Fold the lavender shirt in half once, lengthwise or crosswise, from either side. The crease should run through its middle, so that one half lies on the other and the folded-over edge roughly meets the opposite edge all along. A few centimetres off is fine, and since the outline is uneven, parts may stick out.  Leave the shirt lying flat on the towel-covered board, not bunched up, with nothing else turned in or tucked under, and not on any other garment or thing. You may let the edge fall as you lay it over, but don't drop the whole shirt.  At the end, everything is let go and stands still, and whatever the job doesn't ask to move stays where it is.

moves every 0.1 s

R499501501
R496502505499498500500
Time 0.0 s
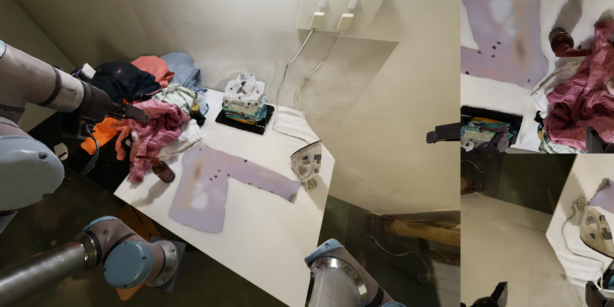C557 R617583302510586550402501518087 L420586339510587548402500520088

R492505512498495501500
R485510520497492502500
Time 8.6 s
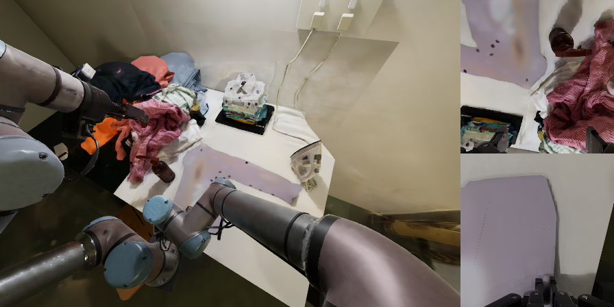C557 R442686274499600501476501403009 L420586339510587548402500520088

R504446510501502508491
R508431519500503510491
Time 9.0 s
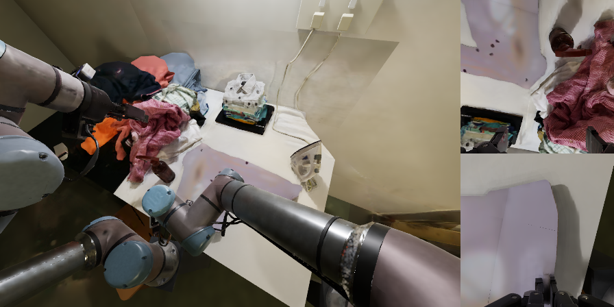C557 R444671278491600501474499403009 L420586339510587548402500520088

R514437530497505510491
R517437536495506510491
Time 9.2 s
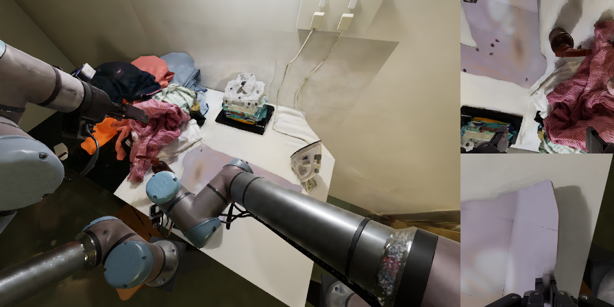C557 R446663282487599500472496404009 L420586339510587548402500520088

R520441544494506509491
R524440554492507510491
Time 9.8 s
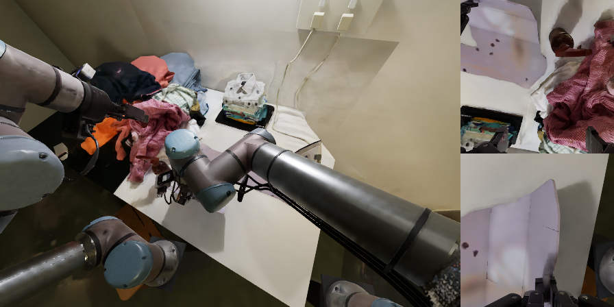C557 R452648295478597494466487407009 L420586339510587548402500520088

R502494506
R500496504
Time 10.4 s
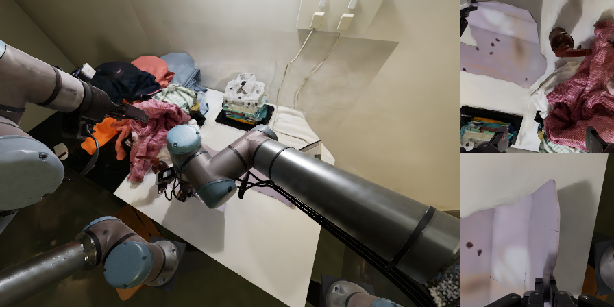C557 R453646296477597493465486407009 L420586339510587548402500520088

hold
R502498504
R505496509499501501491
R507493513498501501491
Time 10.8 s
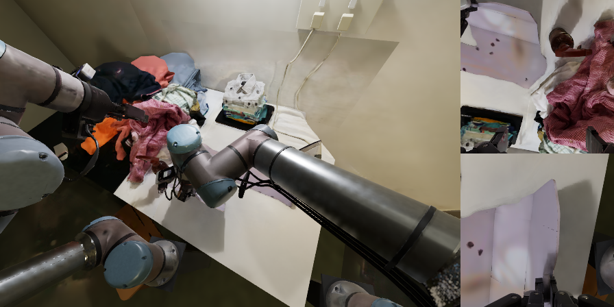C557 R453646297477597493465486407009 L420586339510587548402500520088

R509491517497502502491
R510490518496502502491
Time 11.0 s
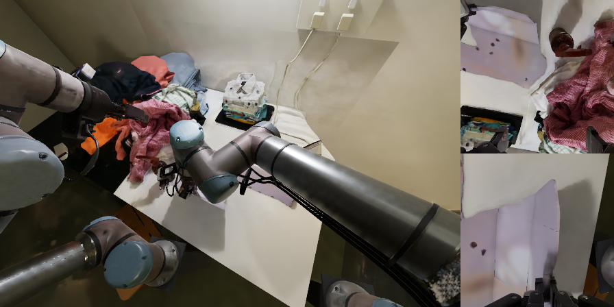C557 R454645298477597493465485408009 L420586339510587548402500520088

R511490519496502502491
R510491517496502502491
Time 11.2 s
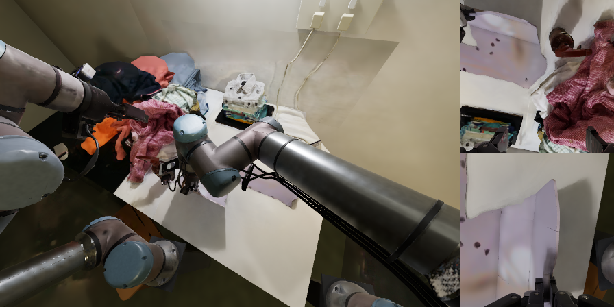C557 R455643301475597491464483408009 L420586339510587548402500520088

R510493517496502502491
R510494518496502501491
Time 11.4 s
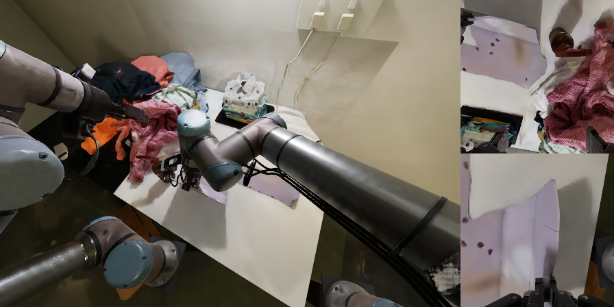C557 R456642303474596490464481409009 L420586339510587548402500520088

R510495519496502501491
R510495520496502501491
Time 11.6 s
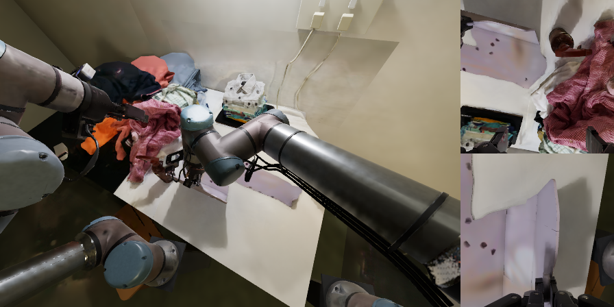C557 R457641305474596489463479409009 L420586339510587548402500520088

R510496521496502501491
R510496522496502502491
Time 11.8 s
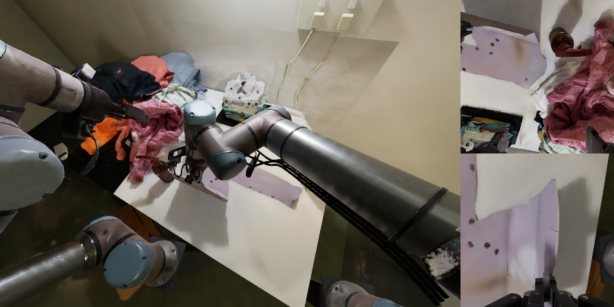C557 R458640307473596488463478410009 L420586339510587548402500520088

R509497519496502501491
R510498520496502501491
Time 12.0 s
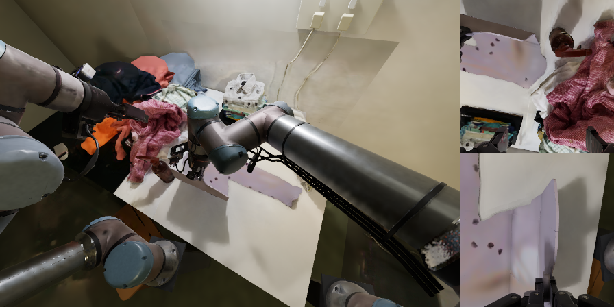C557 R460640310473595486462476411009 L420586339510587548402500520088

R510499520496502501491
R510499521496503501491
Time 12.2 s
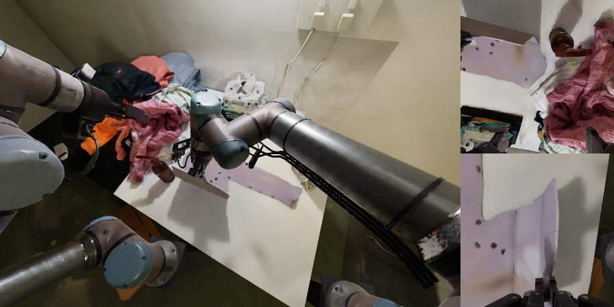C557 R461639313472595485461475411009 L420586339510587548402500520088

R511500521495503501491
R511500522495503501491
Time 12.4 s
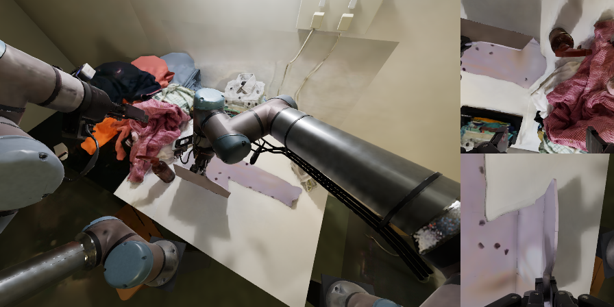C557 R462639315471594484460473412009 L420586339510587548402500520088

R511500522495502501491
R510500520496502501491
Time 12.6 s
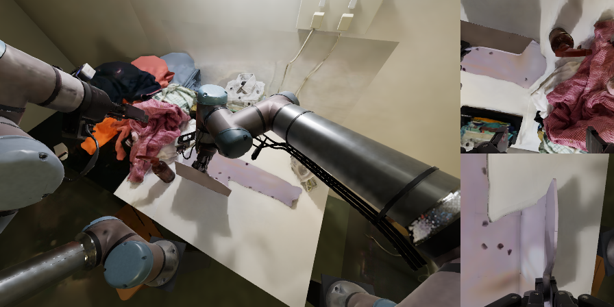C557 R463639317471594483460472413009 L420586339510587548402500520088

R510502520496502501491
R510503520496502501491
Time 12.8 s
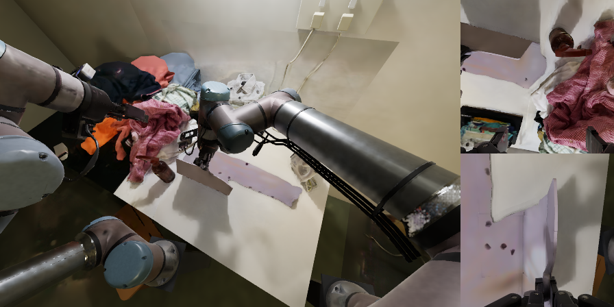C557 R464639320470594481459470414009 L420586339510587548402500520088

R510504520496502501491
R510504521496502501491
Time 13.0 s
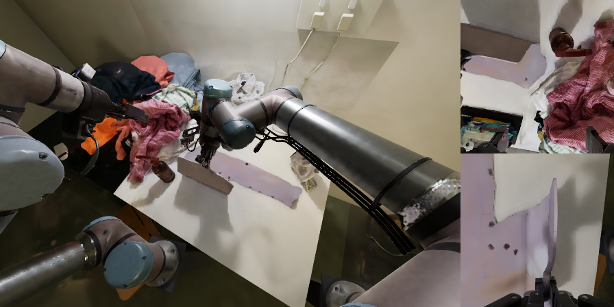C557 R465639323470593480458468415009 L420586339510587548402500520088

R510505521496502501491
R511505522496502501491
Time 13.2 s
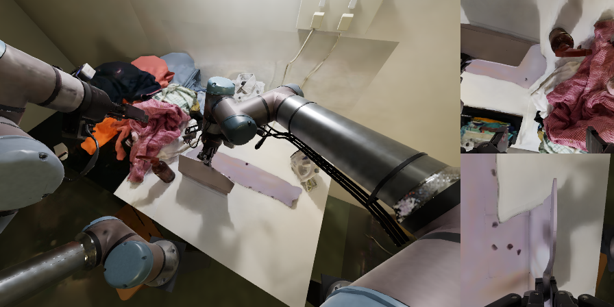C557 R466639325469593479458467416009 L420586339510587548402500520088

R510505520496501500491
R510506520496501500491
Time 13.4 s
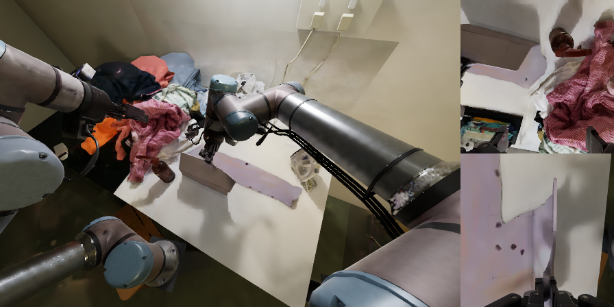C557 R467640327469592478458466416009 L420586339510587548402500520088

R510507520496501500491
R510508520496502500491
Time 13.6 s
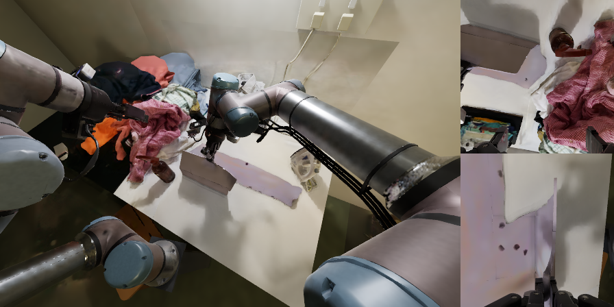C557 R469640330469592477457464417009 L420586339510587548402500520088

R510509520495502500491
R510509521495502500491
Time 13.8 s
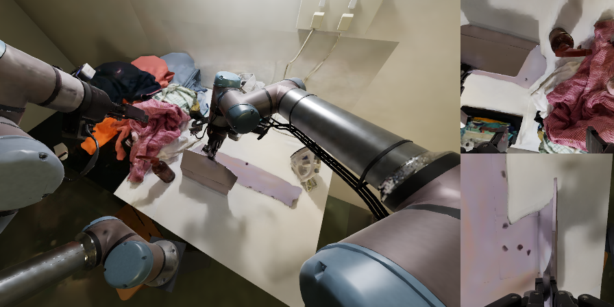C557 R470641333468592476457463418009 L420586339510587548402500520088

R510510521495502500491
R509509519496501500491
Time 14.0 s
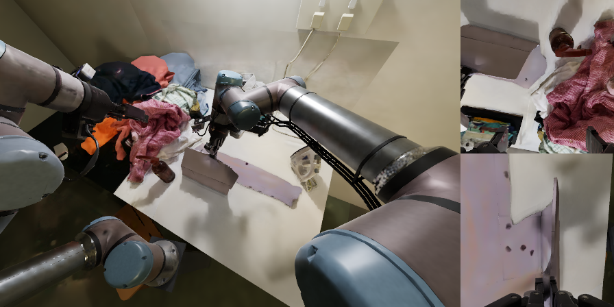C557 R471642335468591474456461419009 L420586339510587548402500520088

R509510518496501500491
R509511518496501500491
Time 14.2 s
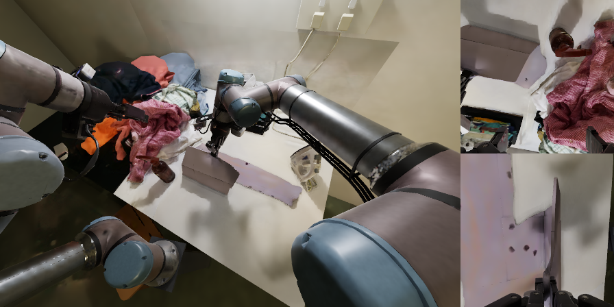C557 R472643337468591473456461420009 L420586339510587548402500520088

R509512518496501500491
R509513519496502500491
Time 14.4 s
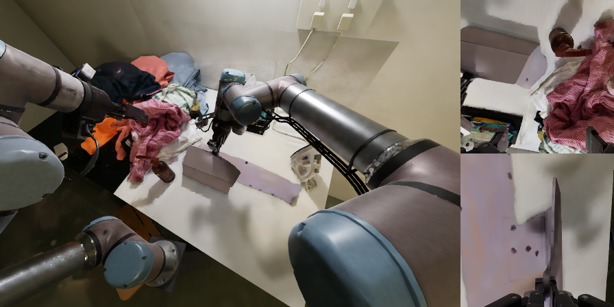C557 R473644339468590472455459420009 L420586339510587548402500520088

R510514519496502500491
R510514519496502500491
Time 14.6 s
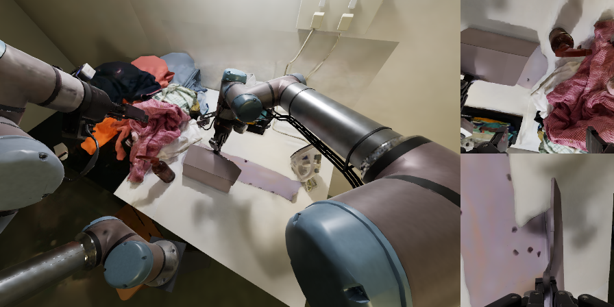C557 R474645341468590471455458421009 L420586339510587548402500520088

R509513517496501500491
R508514516496501500491
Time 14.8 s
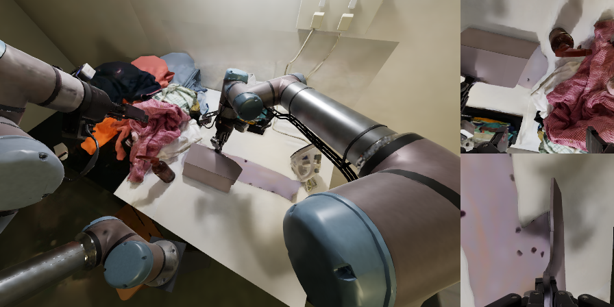C557 R475647344467589470454457422009 L420586339510587548402500520088

R508516516496501500491
R508517516496501500491
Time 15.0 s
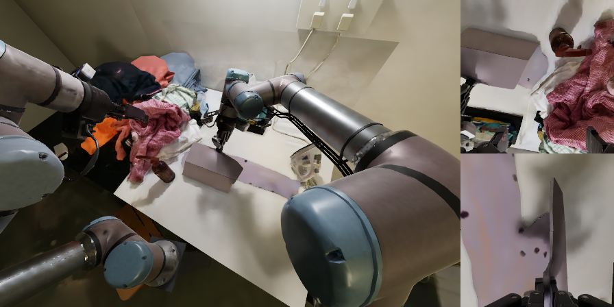C557 R476648346467589468454456423009 L420586339510587548402500520088

R508518516496501499491
R508518517497501499491
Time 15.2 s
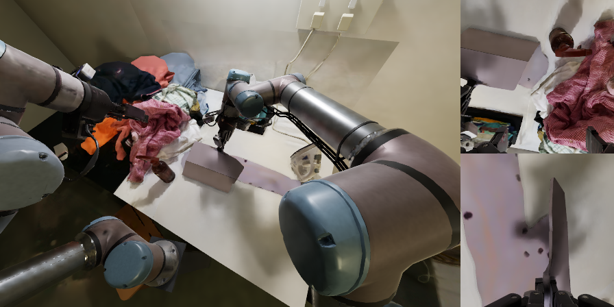C557 R477650348467589467454455424009 L420586339510587548402500520088

R508519517497501499491
R508517515497501499491
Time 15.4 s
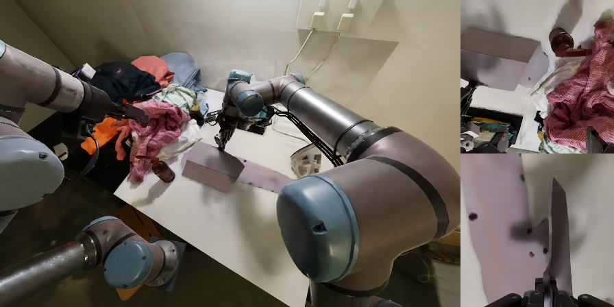C557 R477652350467588467453454424009 L420586339510587548402500520088

R508518514497501499491
R508519513497501500491
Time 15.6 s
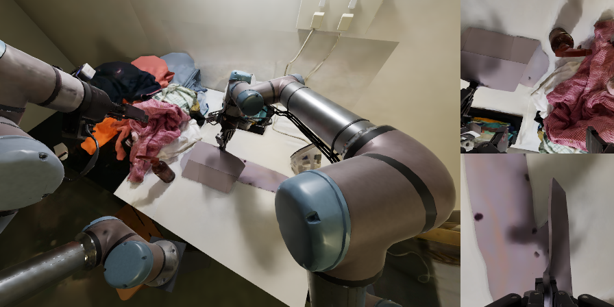C557 R479654352467588466453453425009 L420586339510587548402500520088

R508520513497501500491
R507521513497500500491
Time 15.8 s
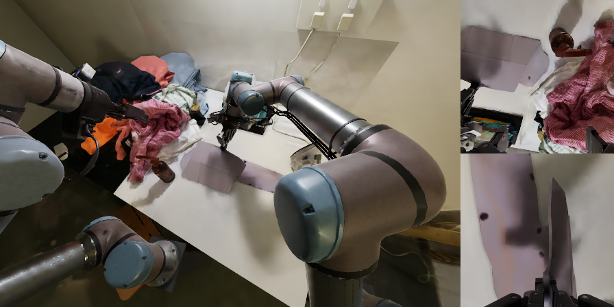C557 R479656353467588465452453426009 L420586339510587548402500520088

R507521514497500499491
R507521514497500499491
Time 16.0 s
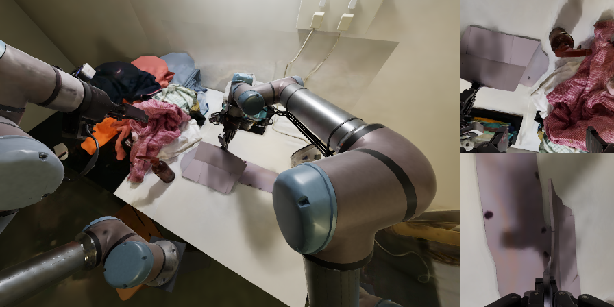C557 R480658355467587464452452426009 L420586339510587548402500520088

R506520513
R506521511
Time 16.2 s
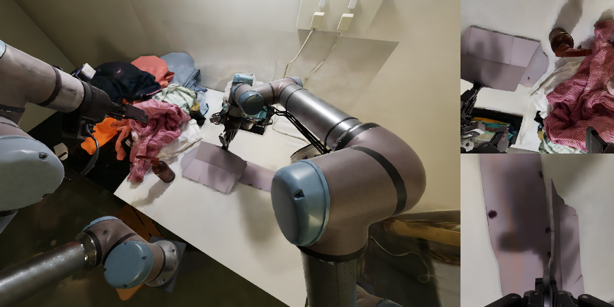C557 R481661357468587463452451427009 L420586339510587548402500520088

R506522510498501499491
R506523510
